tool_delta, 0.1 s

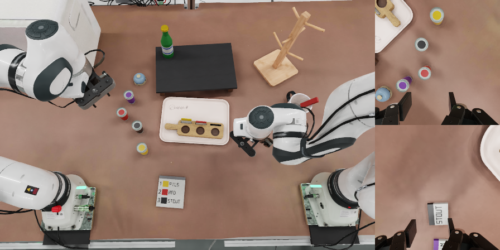R 282 997 322, 19 97 17, -68 1 73, 52. L -323 776 393, -1 100 1, -71 0 -71, 58. Camera 1037, -1 94 35, 100 2 0

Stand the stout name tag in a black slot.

R506509518499500500501 L500500500500500500499
